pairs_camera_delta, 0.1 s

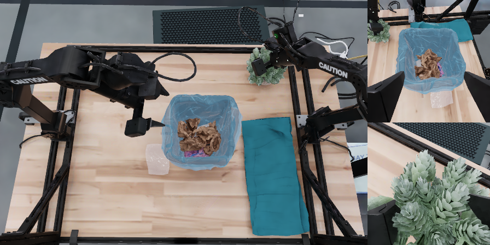R 311 -235 1065, -24 -14 96, 88 -45 15, 79. L -54 -34 708, 67 30 68, -9 94 -32, 79. Camera 1019, 1 -32 -95

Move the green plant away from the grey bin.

R: position x=+0 y=+3 z=+2 rotation rx=-0.5 ry=+0.2 rz=-0.1 grip=+1 | L: position x=+0 y=+0 z=+0 rotation rx=-0.1 ry=+0.0 rz=+0.1 grip=+1
